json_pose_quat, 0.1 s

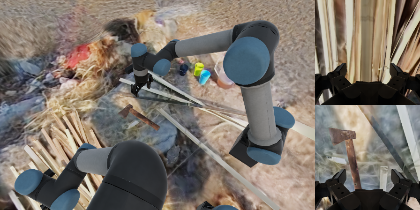R 648 -71 278, 0 0 -100, -10 -99 0, 85. L 561 554 167, -2 0 -100, 1 -100 0, 85. Camera 157 405 1042, 38 -47 -80, -78 -63 0
{"right": {"position": [0.648, -0.071, 0.278], "rotation": [0.001, -0.999, 0.052, 0.002], "gripper": 0.085}, "left": {"position": [0.561, 0.554, 0.167], "rotation": [0.000, 1.000, 0.004, -0.012], "gripper": 0.085}}

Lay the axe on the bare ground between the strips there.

{"right": {"position": [0.668, -0.019, 0.215], "rotation": [-0.001, -1.000, 0.008, -0.001]}}
